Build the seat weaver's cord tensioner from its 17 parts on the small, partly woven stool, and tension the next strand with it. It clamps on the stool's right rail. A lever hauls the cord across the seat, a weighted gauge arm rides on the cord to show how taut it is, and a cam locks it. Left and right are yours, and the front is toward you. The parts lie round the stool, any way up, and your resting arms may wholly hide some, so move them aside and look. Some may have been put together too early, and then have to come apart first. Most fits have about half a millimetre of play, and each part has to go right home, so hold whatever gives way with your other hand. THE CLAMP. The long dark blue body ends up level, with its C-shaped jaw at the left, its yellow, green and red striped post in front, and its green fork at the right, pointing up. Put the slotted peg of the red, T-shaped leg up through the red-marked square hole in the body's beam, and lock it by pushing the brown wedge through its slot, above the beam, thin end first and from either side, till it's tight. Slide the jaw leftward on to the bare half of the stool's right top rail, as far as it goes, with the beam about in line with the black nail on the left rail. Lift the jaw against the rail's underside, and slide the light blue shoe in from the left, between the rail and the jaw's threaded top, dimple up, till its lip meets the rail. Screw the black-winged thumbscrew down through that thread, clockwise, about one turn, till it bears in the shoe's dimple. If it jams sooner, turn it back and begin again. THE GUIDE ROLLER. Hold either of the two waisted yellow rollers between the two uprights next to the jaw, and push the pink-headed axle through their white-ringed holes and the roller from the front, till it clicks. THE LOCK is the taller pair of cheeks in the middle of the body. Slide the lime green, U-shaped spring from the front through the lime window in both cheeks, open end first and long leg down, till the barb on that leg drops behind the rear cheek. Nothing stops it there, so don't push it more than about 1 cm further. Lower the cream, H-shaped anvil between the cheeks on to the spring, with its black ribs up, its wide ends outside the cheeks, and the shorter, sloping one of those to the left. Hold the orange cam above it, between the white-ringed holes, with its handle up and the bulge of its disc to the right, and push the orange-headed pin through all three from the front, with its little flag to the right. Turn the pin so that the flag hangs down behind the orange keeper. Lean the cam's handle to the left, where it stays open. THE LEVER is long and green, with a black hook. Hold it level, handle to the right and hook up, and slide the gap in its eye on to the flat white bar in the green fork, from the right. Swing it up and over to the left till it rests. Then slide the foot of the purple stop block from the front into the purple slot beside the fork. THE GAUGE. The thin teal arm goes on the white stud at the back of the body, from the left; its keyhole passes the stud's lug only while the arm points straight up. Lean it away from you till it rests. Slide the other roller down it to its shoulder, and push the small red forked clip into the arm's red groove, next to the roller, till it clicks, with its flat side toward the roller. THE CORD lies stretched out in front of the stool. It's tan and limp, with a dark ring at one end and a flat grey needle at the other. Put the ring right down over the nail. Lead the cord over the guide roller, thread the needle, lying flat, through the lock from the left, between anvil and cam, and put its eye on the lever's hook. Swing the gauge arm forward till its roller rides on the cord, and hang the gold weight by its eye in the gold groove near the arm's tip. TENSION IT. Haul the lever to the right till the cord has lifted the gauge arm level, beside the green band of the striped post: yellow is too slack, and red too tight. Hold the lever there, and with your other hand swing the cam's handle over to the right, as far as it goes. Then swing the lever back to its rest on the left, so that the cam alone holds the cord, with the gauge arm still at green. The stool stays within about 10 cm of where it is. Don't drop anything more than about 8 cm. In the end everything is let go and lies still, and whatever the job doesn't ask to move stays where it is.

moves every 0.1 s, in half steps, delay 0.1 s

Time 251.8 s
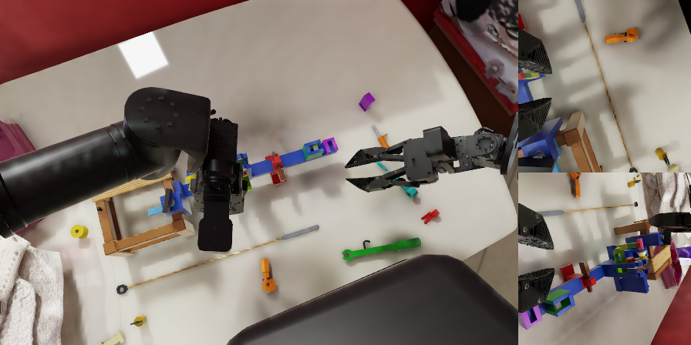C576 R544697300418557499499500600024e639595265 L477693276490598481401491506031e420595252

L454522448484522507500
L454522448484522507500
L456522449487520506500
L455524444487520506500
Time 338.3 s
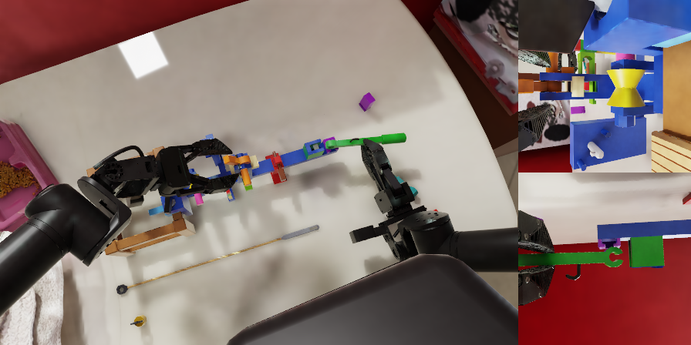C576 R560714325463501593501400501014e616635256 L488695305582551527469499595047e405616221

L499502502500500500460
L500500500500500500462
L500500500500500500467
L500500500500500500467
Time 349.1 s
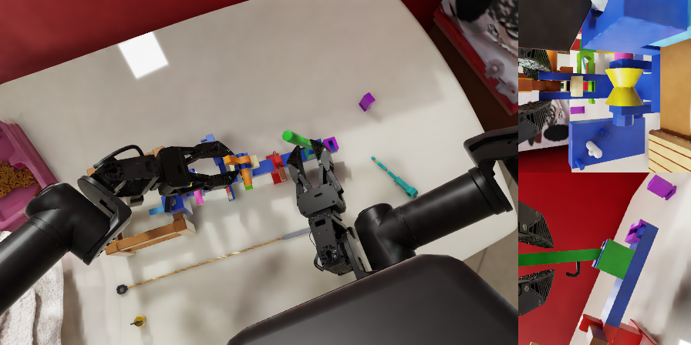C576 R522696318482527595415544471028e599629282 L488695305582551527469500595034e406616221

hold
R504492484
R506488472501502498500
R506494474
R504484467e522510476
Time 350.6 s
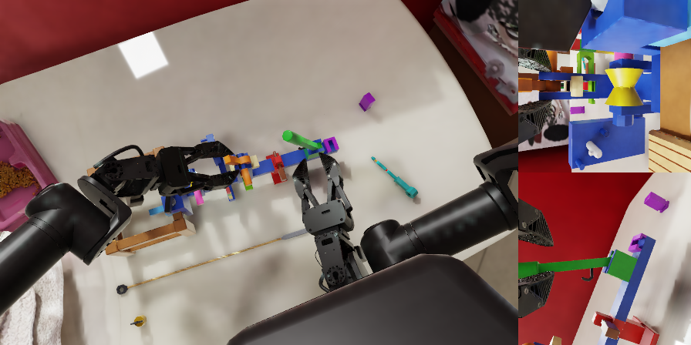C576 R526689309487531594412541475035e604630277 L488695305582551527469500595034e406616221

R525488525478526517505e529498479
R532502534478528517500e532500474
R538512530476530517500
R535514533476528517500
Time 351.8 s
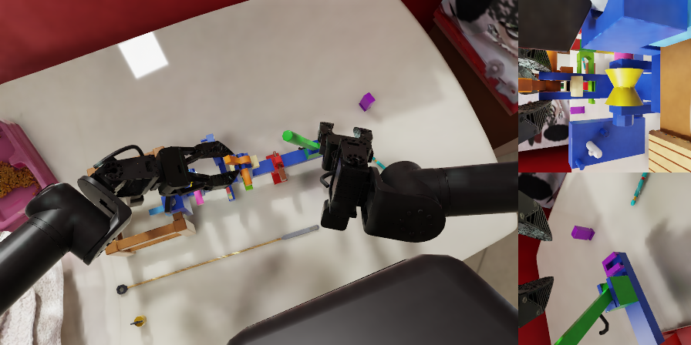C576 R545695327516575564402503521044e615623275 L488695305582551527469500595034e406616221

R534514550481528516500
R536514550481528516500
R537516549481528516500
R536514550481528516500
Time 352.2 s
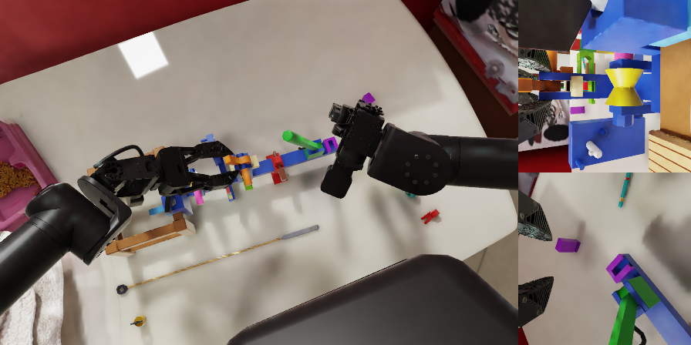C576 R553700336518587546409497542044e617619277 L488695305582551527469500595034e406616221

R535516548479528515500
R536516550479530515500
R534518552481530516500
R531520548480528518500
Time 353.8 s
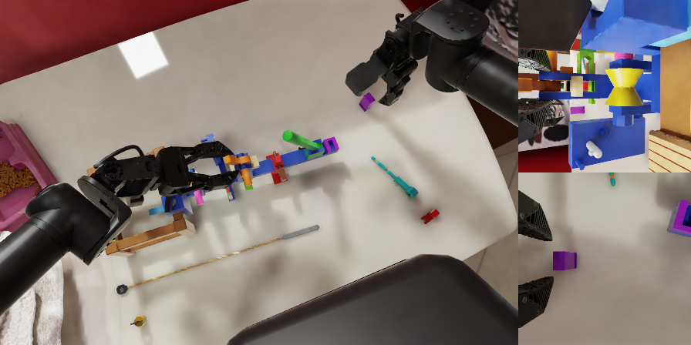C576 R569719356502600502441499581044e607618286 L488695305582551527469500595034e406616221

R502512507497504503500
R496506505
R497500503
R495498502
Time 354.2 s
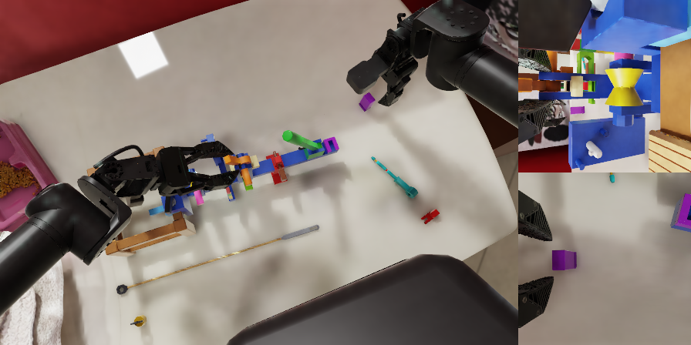C576 R570720356501600500442500582044e605619287 L488695305582551527469500595034e406616221

R495498502
R495498502
R495498502
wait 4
R499522497
R499542497
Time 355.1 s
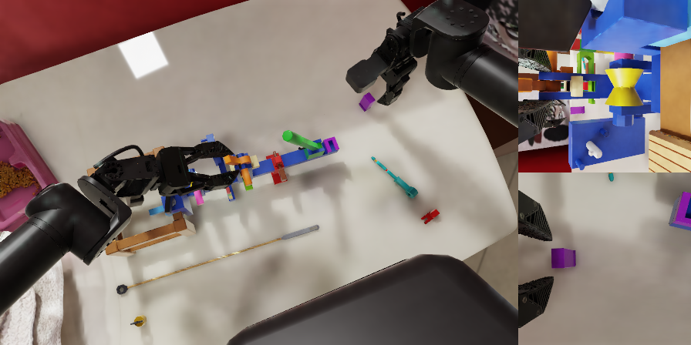C576 R569721357500600501443500582044e604619287 L488695305582551527469500595034e406616221

R502546494
R501538496500502500500
R502530501
R503528499
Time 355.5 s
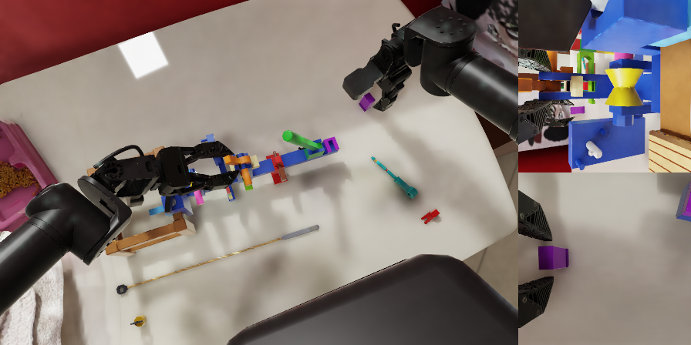C576 R569729356499600501443499582044e600622288 L488695305582551527469500595034e406616221

R501516498
R500506500
R501500503500500500460
R502500501500500500460
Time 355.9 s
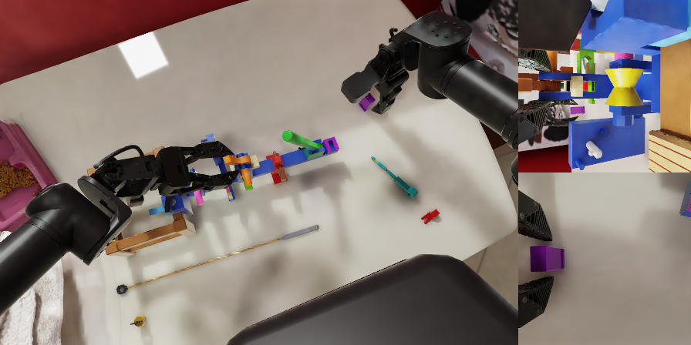C576 R569731356499600500443499582040e598623288 L488695305582551527469500595034e406616221

R502500501501500498465
R502500501501500498475
R503500499500500500475
R503500499500500500475
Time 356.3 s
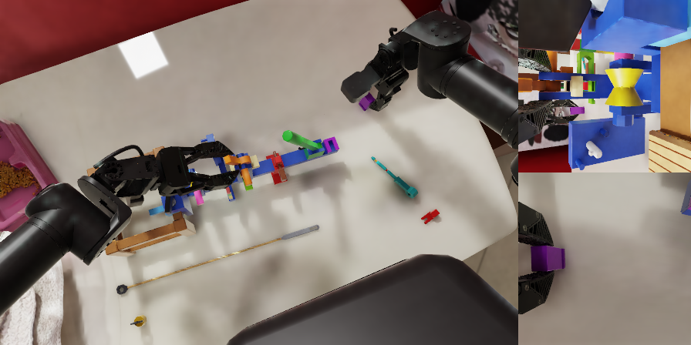C576 R569731356500600501443499582026e598622288 L488695305582551527469500595034e406616221

R503482499
R501462498
R502450501
R504450501
R504470501
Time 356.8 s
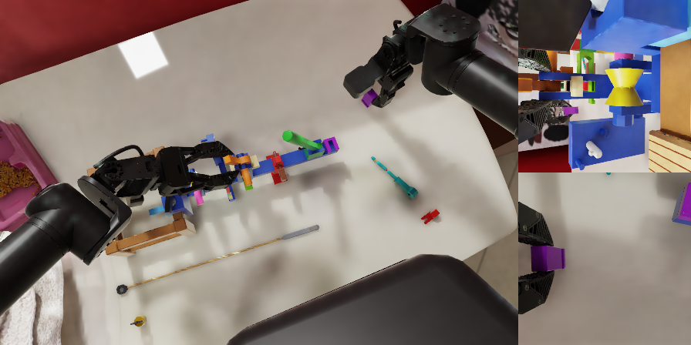C576 R569724356500600501443499582026e603620287 L488695305582551527469500595034e406616221

R502490501e507488505
Re500492506
R501498503
R500496504
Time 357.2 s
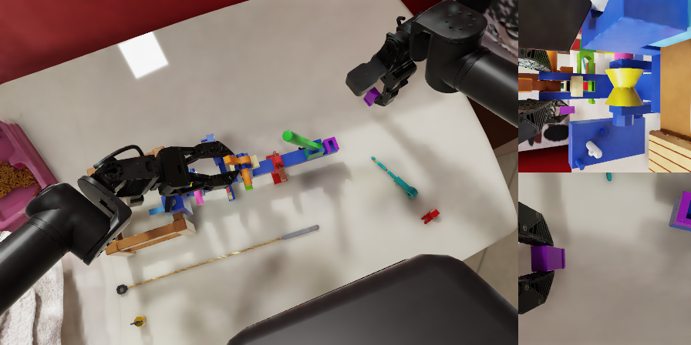C576 R569722356500600500443500582026e605618287 L488695305582551527469500595034e406616221

R499498504
hold
hold
hold
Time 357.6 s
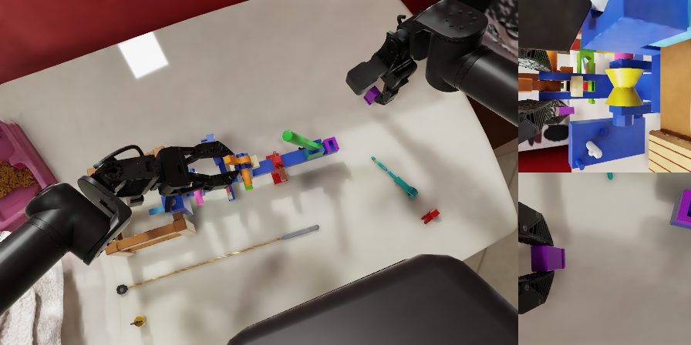C576 R569721356500600501443499582026e607618287 L488695305582551527469500595034e406616221

hold
R493462484498504499490
R486424469498508499490
R479432453502508501490
R479462438500508500490
R479482427496506499490
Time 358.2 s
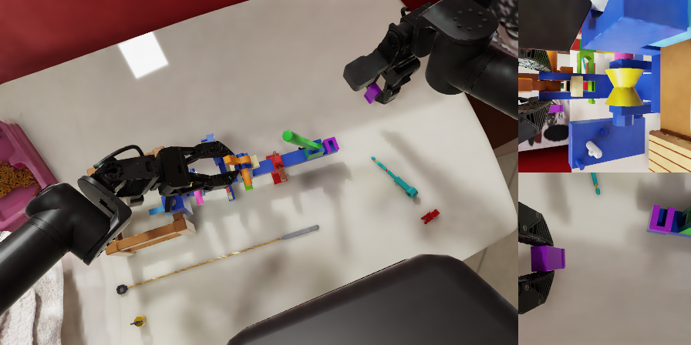C576 R565709348500600501449499586026e613615284 L488695305582551527469500595034e406616221

R477486431498508499490
R478490429500508500490
R476494429498508499490e518494488
R477500427498508499490e512498492
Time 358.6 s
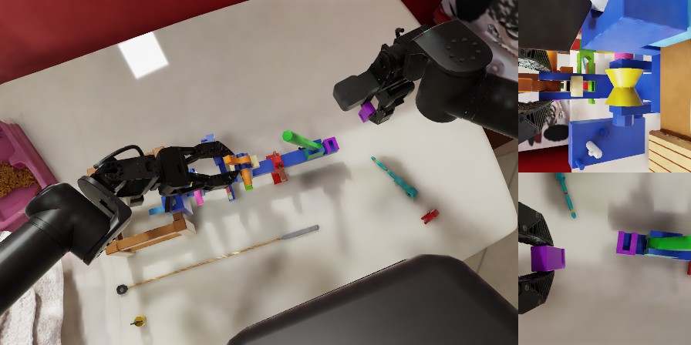C576 R560707335500600500456500590026e618615280 L488695305582551527469500595034e406616221

R474500430498508499490
R475500432498508499490
R472508429498508499490
R469512430498508499490
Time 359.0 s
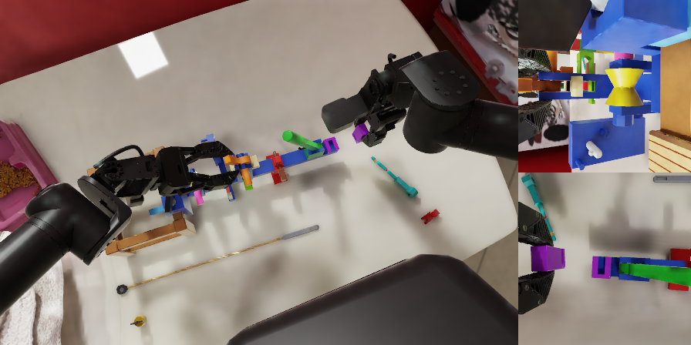C576 R556706324501600500462500592026e619616278 L488695305582551527469500595034e406616221

R470514435498506499490
R477508455
R479516477498502499490
R481524493500504500490
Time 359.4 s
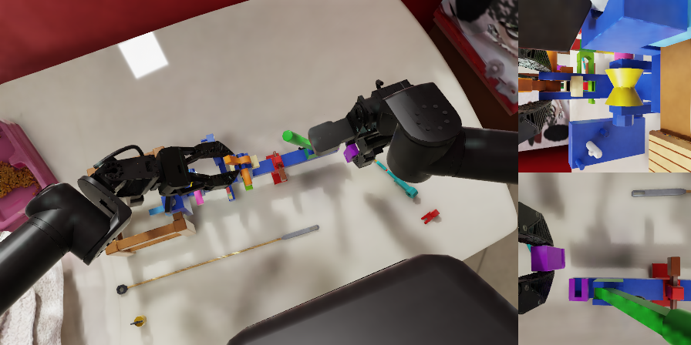C576 R551709314502600499466501594026e616621277 L488695305582551527469500595034e406616221

R480524497500504500490
R485518499
R487516499498502499490
R489512502
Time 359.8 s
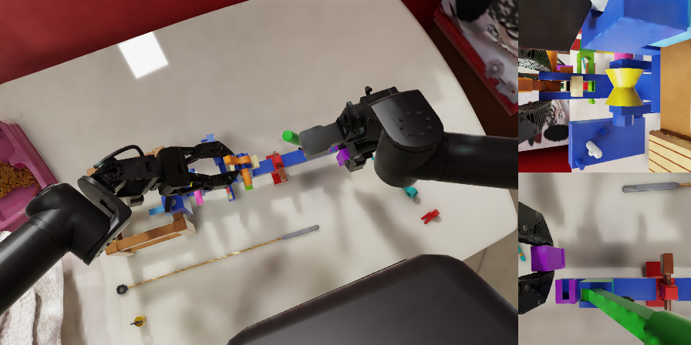C576 R548713313502600499468502595026e613624277 L488695305582551527469500595034e406616221

R489510502500504500490
R491508501
R493506506e495496509
R496502511e496492511
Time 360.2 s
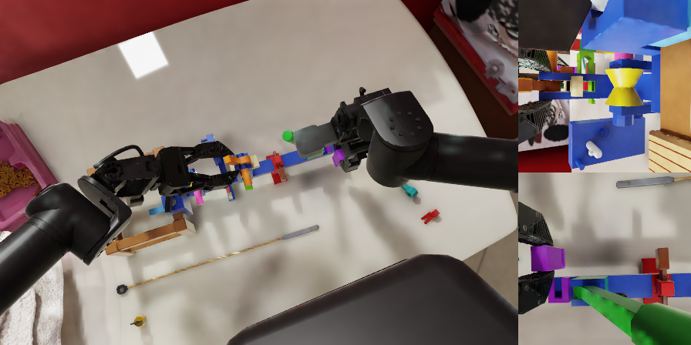C576 R546715313502600498470502595026e610625278 L488695305582551527469500595034e406616221

R499498513
R500498506
hold
hold
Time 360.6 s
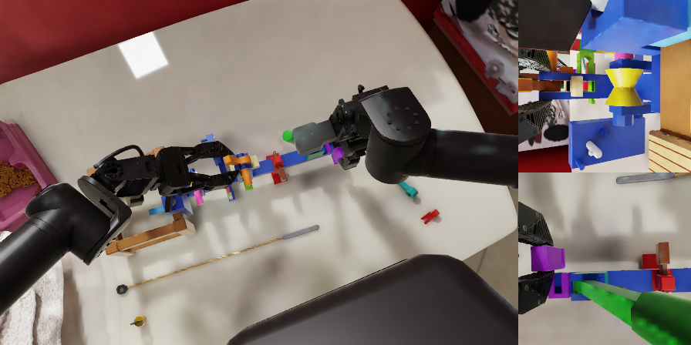C576 R545715315502600499470502595026e610624279 L488695305582551527469500595034e406616221

R499502504503498503490
R496506505504496506490
R500506506
R501502509
R500500511
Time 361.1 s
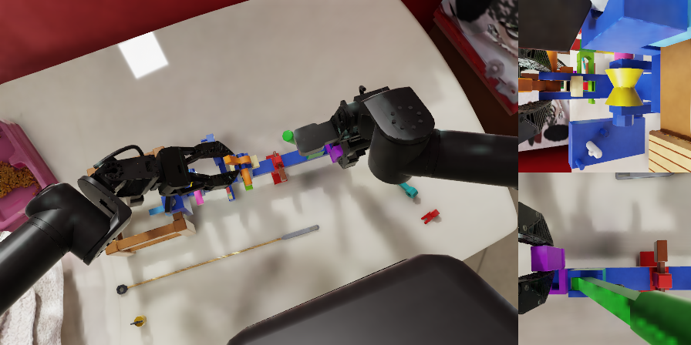C576 R545715316499600501468499595026e610624278 L488695305582551527469500595034e406616221

R496498511
R495498513
R496498511
R497500507
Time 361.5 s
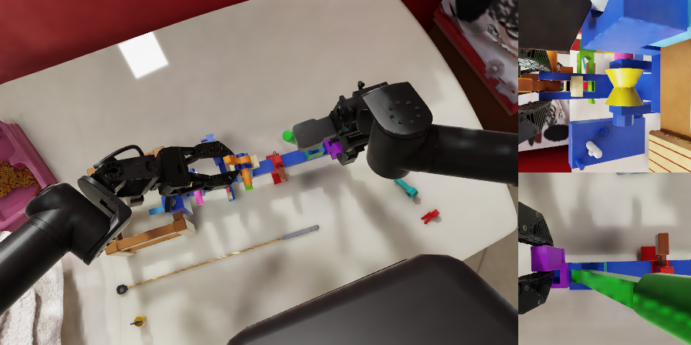C576 R544715318499600500468499595026e609624279 L488695305582551527469500595034e406616221

R499500504
hold
hold
R497498507
R495498513
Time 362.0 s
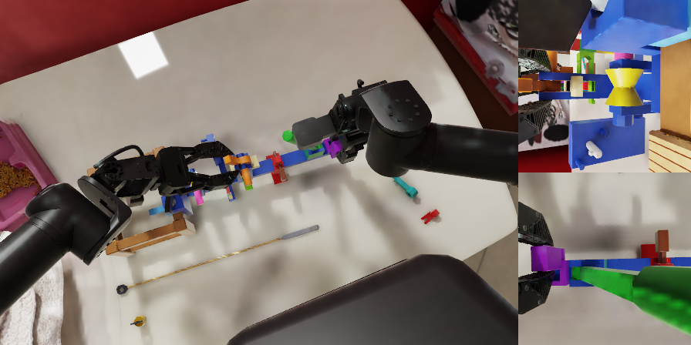C576 R544715319499600500468499595027e609625279 L488695305582551527469500595034e406616221

R495498513
R495498513500502500490
R494498515
R494498515
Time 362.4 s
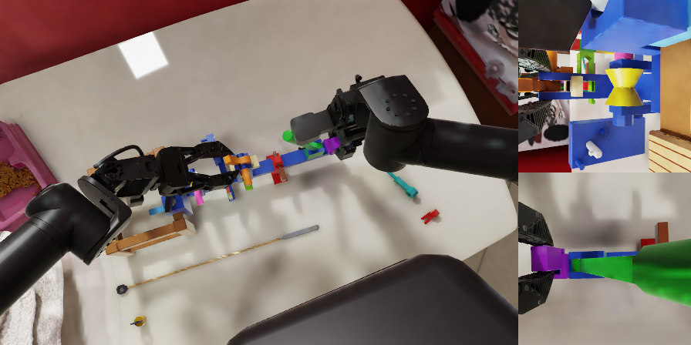C576 R543715321499600500469500595027e608625280 L488695305582551527469500595034e406616221

R496498509
R499498504
hold
hold
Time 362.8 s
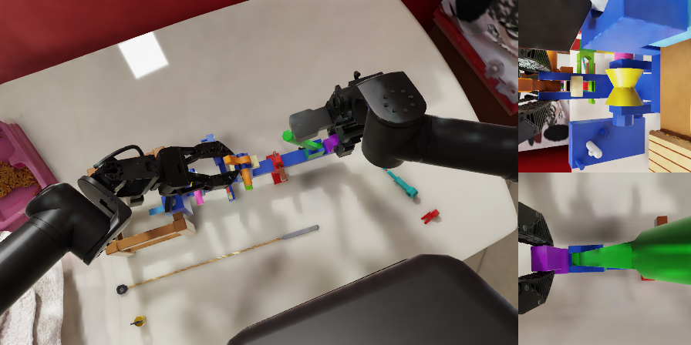C576 R543715322500600500469500595027e607625281 L488695305582551527469500595034e406616221

R499498502499500502515 L500500500500500500515
R499498502499500502515 L500500500500500500515
R499498502500500500513 L500500500500500500513
R501502496500500500506 L498500499500500500506
hold
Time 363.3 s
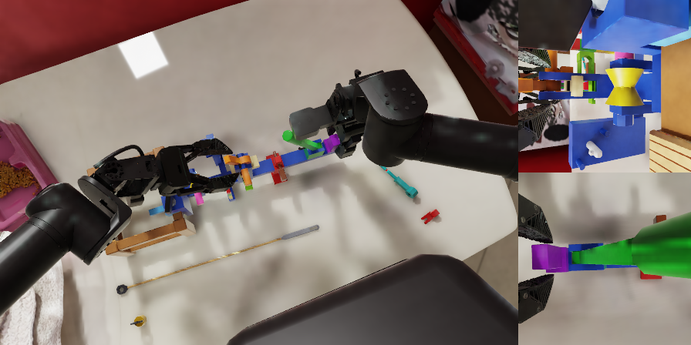C576 R542715323499600500469499595039e607624281 L488695305582551527469500595047e406616221

hold
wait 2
R503474499 L483490494
R503452499499500497500 L472484489
R500456504 L474486494
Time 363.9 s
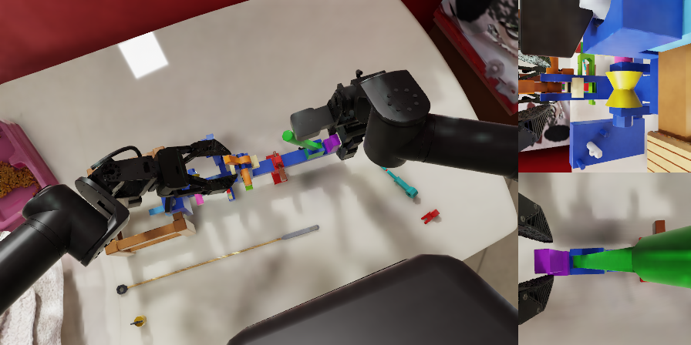C576 R543712322499600499469501595040e608624281 L486694304582551527469500595047e405615220

R497462507 L484484496
R501466503 L488482498
R500466506 L485482499
R498472506 L488486498
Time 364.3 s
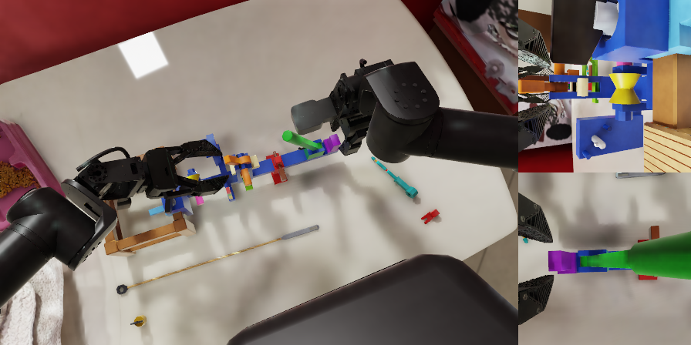C576 R543704322500600499469501595040e609621283 L482691303582551527469500595047e402613218

R498478506 L490488498
R499482504 L494490500
R501482503 L494490500
R500482504 L494490500
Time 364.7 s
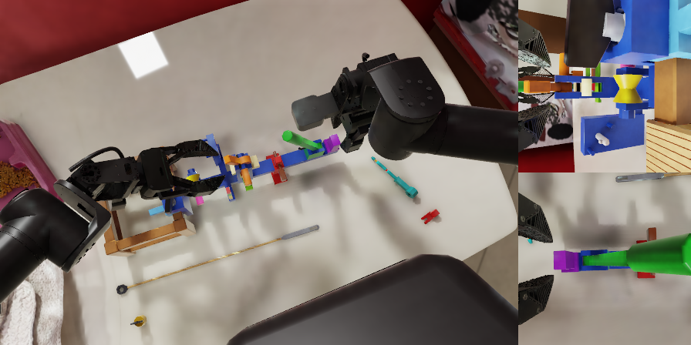C576 R543701322500600499469501595040e610619284 L481689302582551527469500595047e401611216

R500482504 L491490501
R499486504 L493492502
R499492504e501488509 L495496502
R499496502e502490507
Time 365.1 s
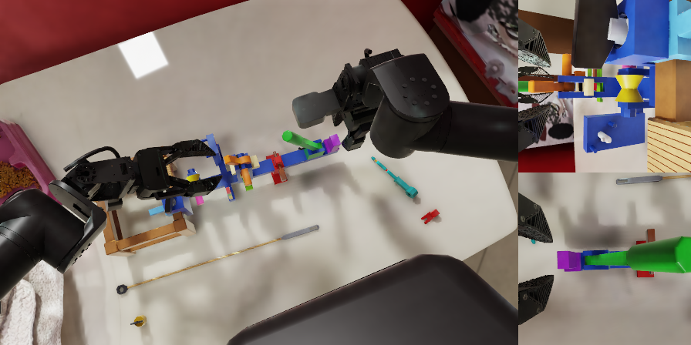C576 R543699322500600499469501595040e610618284 L480688302582551527469500595047e401610216

R500496504
hold
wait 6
R519480518502504501495
R537460538501508503495
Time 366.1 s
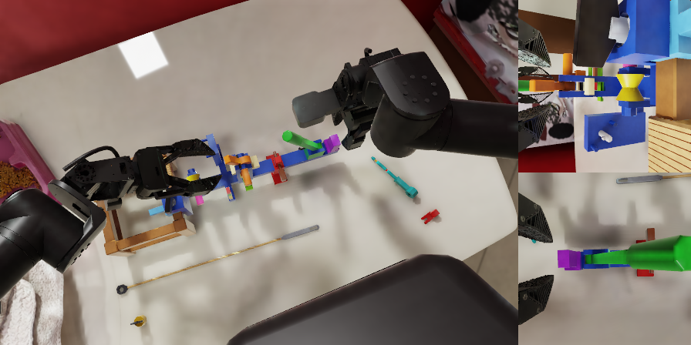C576 R543698323500600500469500595040e611616284 L480688302582551527469500595047e401610216

R556480528502512505500
R566510506503516508500
R572532481500518506500
R568534473500520506500
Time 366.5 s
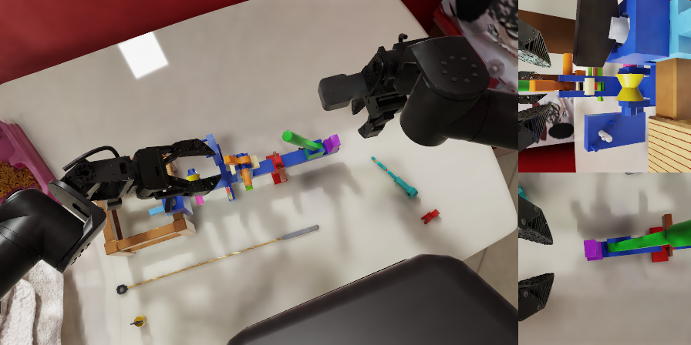C576 R555696327494600503480496598036e621612279 L480688302582551527469500595047e401610216

R566534463499520508500
R565534459499520508500e552472454
R566534457500522506500e551464456
R567532455499524508500
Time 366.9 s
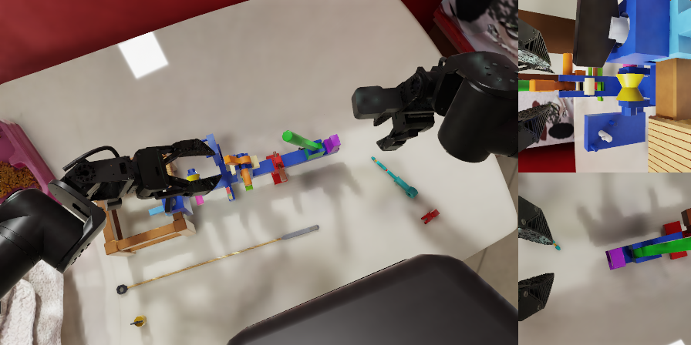C576 R565701322489599506493494600036e630609271 L480688302582551527469500595047e401610216

R557528458499522508500
R560528455500524506500
R559530448499526508500
R552526454498520506500
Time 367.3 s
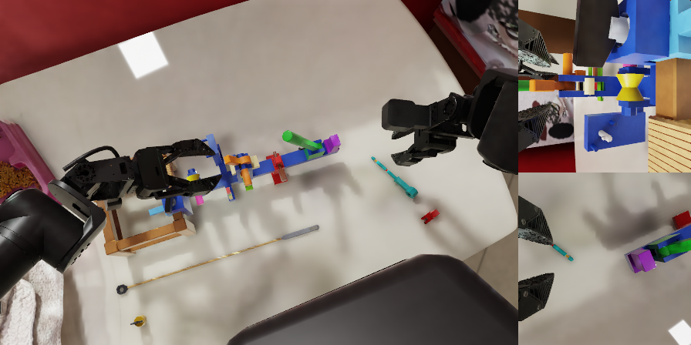C576 R576707315481597511514492599036e638598264 L480688302582551527469500595047e401610216

R555528453498522506500
R554530448500528511500
R553524458499518502500
R557526453496516500500
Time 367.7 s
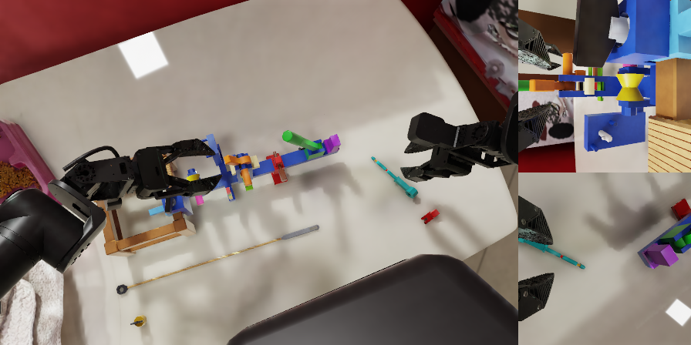C576 R584711308477596516530491595036e641583264 L480688302582551527469500595047e401610216

R540526453500526511500
R562534445499532508500e497470507
R551532445498532510500
R530518471500520506500
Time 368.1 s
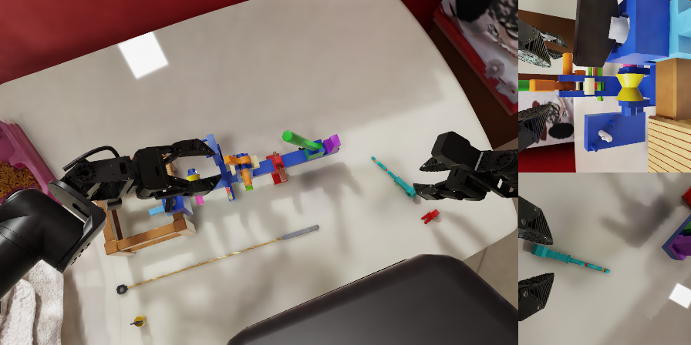C576 R591716300472593523550494586036e640576267 L480688302582551527469500595047e401610216

R522516476502518507500
R518518477503522510500
R522524466498522506500
R511524476498516506500
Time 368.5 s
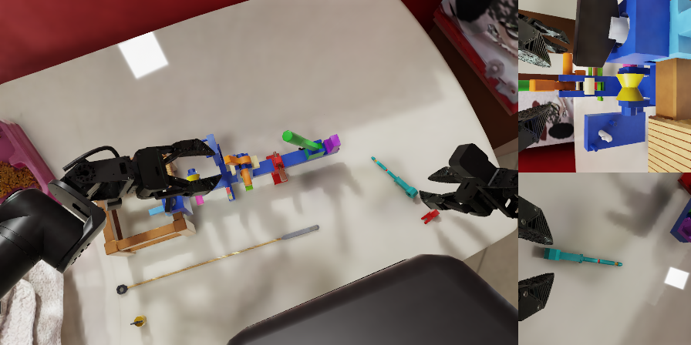C576 R594718297470591528560495580036e641577265 L480688302582551527469500595047e401610216

R505522487500512506500
R504520489500512504500
R502518488500512504500
R500516489500510504500
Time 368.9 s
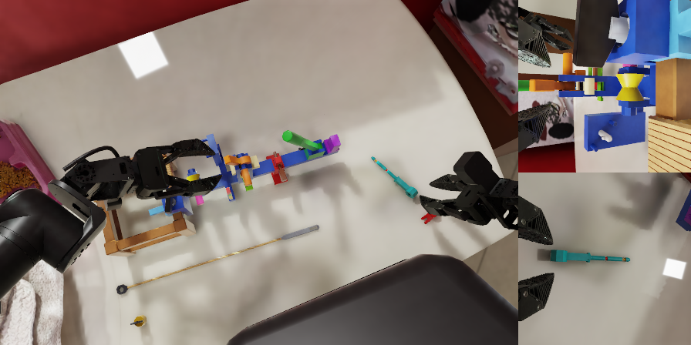C576 R596722295469590531567497574036e642582263 L480688302582551527469500595047e401610216

R502518490499510504500
R501514492499508504500
R500508494
R500504494
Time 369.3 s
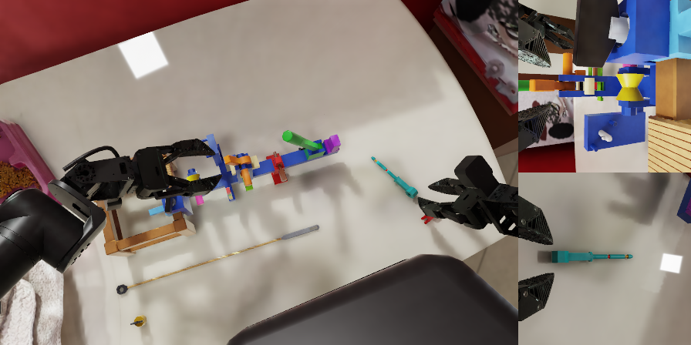C576 R596724294469589533571498570036e643585261 L480688302582551527469500595047e401610216

R500502496
R500502496
R500502496
hold
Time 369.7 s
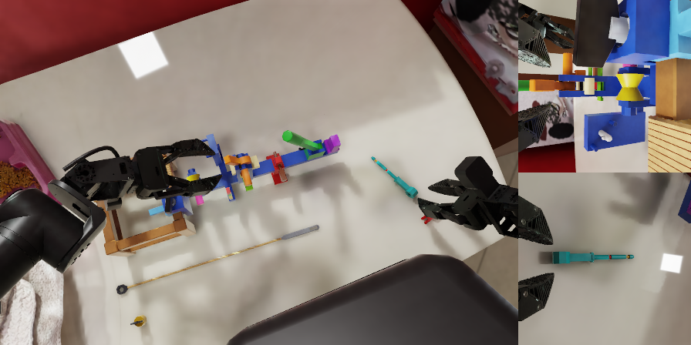C576 R596725294469589533571499570036e643585260 L480688302582551527469500595047e401610216

hold
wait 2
R496522505503502503500
R490542509509502505500
R485544511507502505500
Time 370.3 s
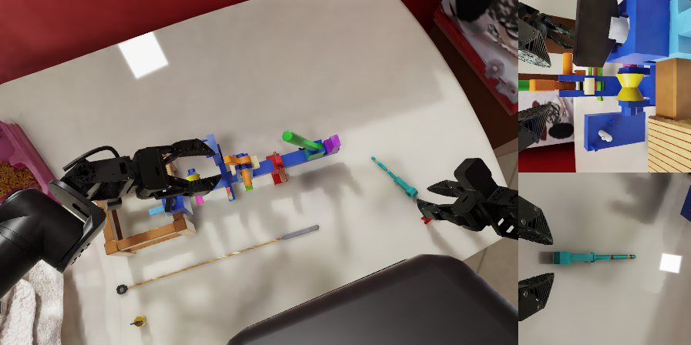C576 R596727294468588534571499570036e643588258 L480688302582551527469500595047e401610216

R484534513505502504500
R486524520
R487524516
R490512515
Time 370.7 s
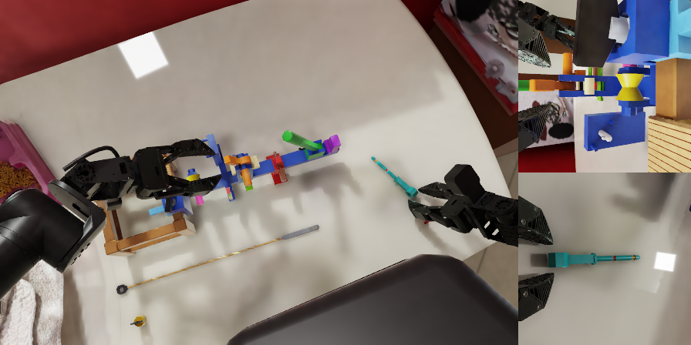C576 R593735295467587537572498569036e643598253 L480688302582551527469500595047e401610216

R495502513
R501502503500500500464
R503500503500500500464
R506502502499500497473
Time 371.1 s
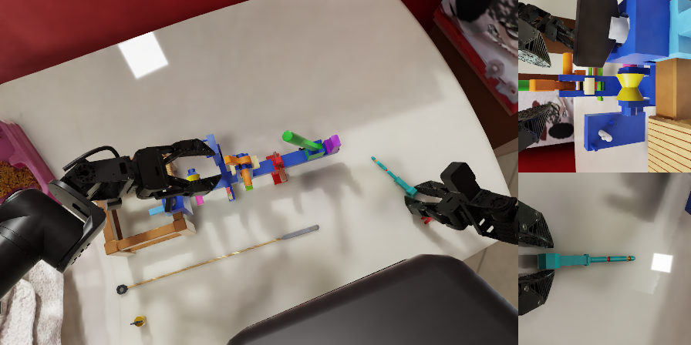C576 R591735297465586537572499569017e642600252 L480688302582551527469500595047e401610216

R511504500500500496483
R509502499499500497483
R509502499499500497483
R509484499
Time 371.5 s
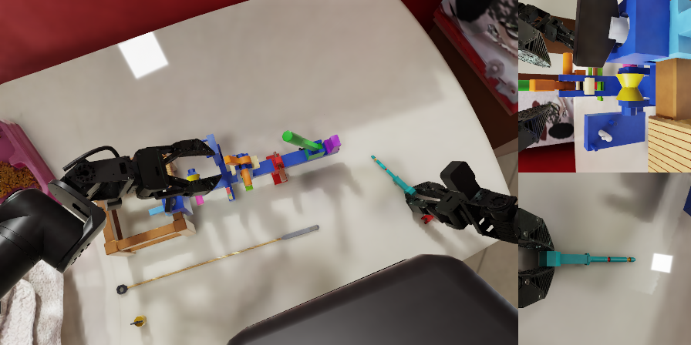C576 R592735297465586537572499569017e643598253 L480688302582551527469500595047e401610216

R507464498
R501448498
R501448498
R501470498
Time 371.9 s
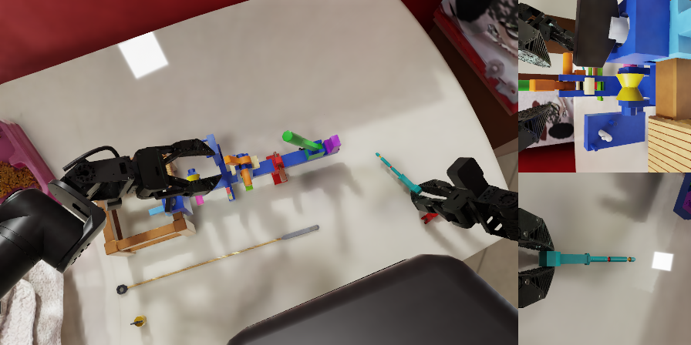C576 R593728297466587537573499569017e643592256 L480688302582551527469500595047e401610216

R501490496
hold
hold
R496498500
